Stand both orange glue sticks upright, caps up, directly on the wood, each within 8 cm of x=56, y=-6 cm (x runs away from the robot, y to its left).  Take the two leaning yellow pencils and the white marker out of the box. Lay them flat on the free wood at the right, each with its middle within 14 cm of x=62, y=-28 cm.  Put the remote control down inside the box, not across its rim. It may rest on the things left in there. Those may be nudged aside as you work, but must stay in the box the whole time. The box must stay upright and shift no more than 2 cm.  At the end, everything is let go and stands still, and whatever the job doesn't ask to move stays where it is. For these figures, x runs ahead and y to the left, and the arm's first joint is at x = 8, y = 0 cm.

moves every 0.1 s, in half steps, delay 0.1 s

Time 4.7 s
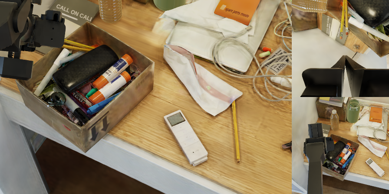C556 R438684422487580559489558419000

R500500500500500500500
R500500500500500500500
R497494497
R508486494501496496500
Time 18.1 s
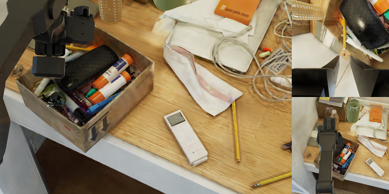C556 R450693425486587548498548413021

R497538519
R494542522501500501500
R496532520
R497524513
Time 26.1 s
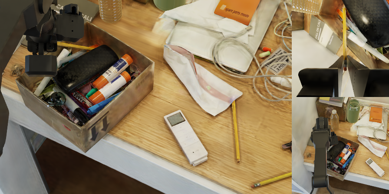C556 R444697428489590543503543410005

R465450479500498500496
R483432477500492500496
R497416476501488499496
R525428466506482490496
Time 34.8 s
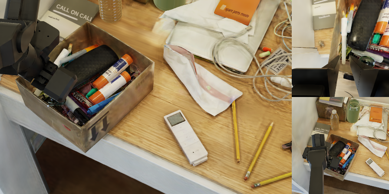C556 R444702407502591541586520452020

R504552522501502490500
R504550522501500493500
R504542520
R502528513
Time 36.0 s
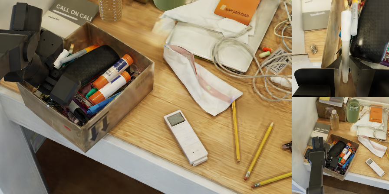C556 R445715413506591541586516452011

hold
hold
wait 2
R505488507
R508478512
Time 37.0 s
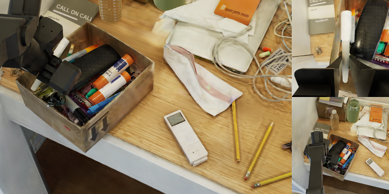C556 R446704414507591540586515451011

R537428458505498497490
R552450447505496494490
R546474458
R534482471
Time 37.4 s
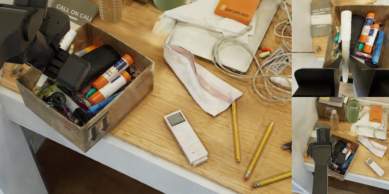C556 R454691406508590543587514453011

R513490488
R503496497
hold
hold
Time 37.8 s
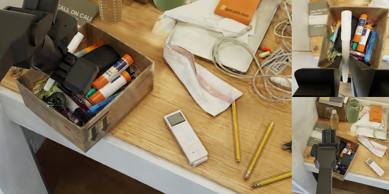C556 R457690403508590543587514453011

R501496501
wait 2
R514498496500500497490
R526500491498500496490
R557502481494498492490
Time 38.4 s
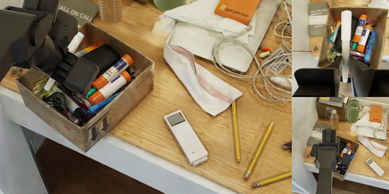C556 R458690403508590543587514453011

R579502471491496489490
R611500462488494487490
R631502455485494484490
R642502452482492484490
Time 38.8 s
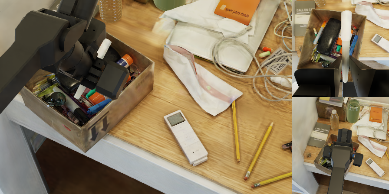C556 R476690397514592537589505455011

R643502450479490487490
R642508452480488490490
R640516451480486490490
R629532457480482493490
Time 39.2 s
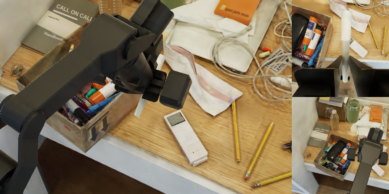C556 R505691387519594527592492463011

R622546462480480496490
R607566470481478497490
R596582473483476498490
R581588481487474497490
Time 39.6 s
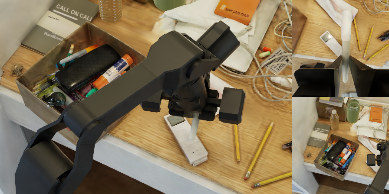C556 R529702380519597517596485477011

R576590484488476495490
R557584487491484498490
R539576489496490499490
R524566492497498500490
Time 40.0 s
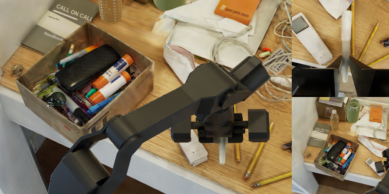C556 R542720376518597513598482492011

R515554495497502503490
R505538497
R501524501
R501512499
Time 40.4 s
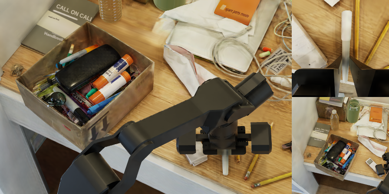C556 R544730376517598512598484493011

hold
hold
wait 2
R500500500500500500519
R500500500500500500519
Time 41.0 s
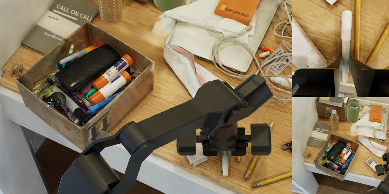C556 R544731376517598512598484493011

R500500500500500500518
hold
hold
hold
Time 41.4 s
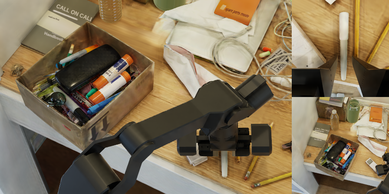C556 R544731375517598512598483493030

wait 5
R497486497
R496470496
R483444498501506501500
R470424503503512500500
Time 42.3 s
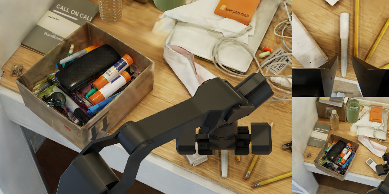C556 R543727375517598511598484492029

R437416516507524501500
R415416526510534501500
R396422533513538503500
R390430533513538503500
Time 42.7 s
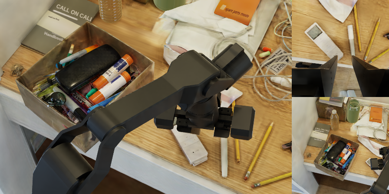C556 R530711379518597513596486474029

R382446534512534505500
R377458536513532506500
R373470537513530506500
R372476539514528505500
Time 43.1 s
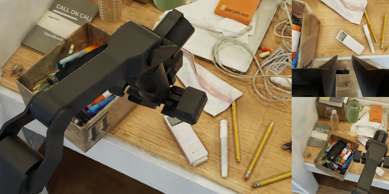C556 R506700386518597516587491451029

R373486540513526506500
R375494544515526508500
R401514546512524508500
R426530547510524506500
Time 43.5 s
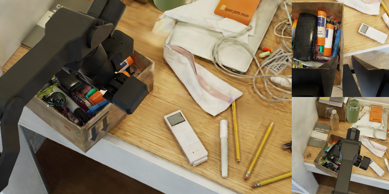C556 R481698394518596521577500436029

R457530537507516504500
R473524527506512502500
R489512512
R497504503
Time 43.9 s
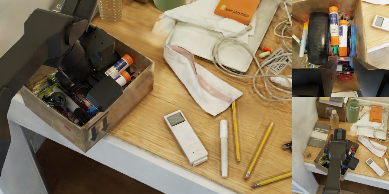C556 R472703401518596523569504428029

hold
hold
hold
R504510504500498500506
R506526505500498500506
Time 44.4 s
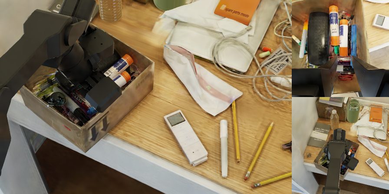C556 R472703401518596523569505428030

R508546509
R509558514
R509554514
R508544512
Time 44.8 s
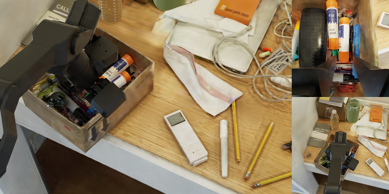C556 R474712403518595524569504428035

R506532508
R505524507
R503512503
R500508500
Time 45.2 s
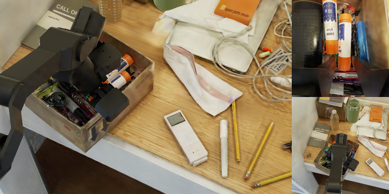C556 R475717404518595524569505428035

R499506501500500500492
R500506500499502501492
R500506500499502501485
R501506499497500500485
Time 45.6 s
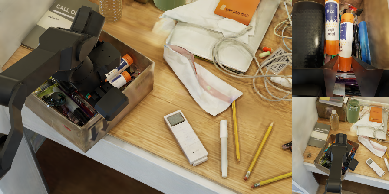C556 R475717405518595524570505428025

R500504500499500499486
R501504499500500500487
R500504497500500500492
R500504497499500501492
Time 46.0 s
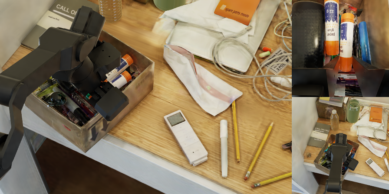C556 R475717405518595525570505428021

R499504499497500500492
hold
hold
hold
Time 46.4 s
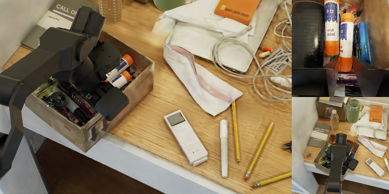C556 R475717405518595524570505429021

hold
R498488496
R495476490
R491448486504504501490
R489424488513508501490
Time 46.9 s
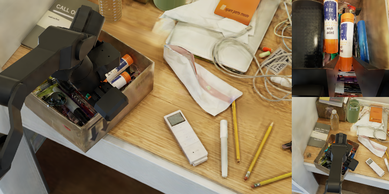C556 R475715403518596523570504428021

R489406488524514503490
R489406485532518507490
R491428489527514505490
R494450495519508503490
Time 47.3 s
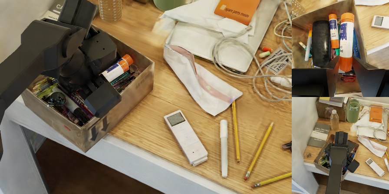C556 R473699400519592535562517423021

R496474499509504502490
R497488500
R499494501
R499494501
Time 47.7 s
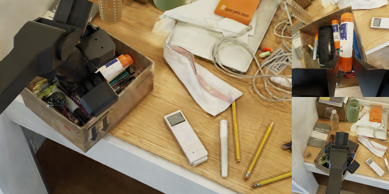C556 R473695400519590539559521422021

R497494503
R499496501
hold
hold
hold
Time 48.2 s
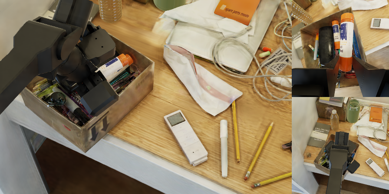C556 R473695400519590540559522422021

hold
R504496498507510504490
R514490496513522509490
R527482494527546521490
R534476492537562530490
R541472491546572538490
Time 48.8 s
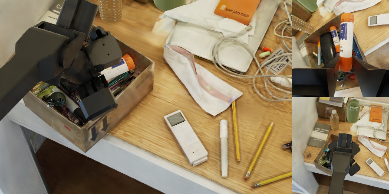C556 R476692399520586547539537415021

R545466492551574542490
R547468489552576546490
R549468490555574549490
R547476489556568552490
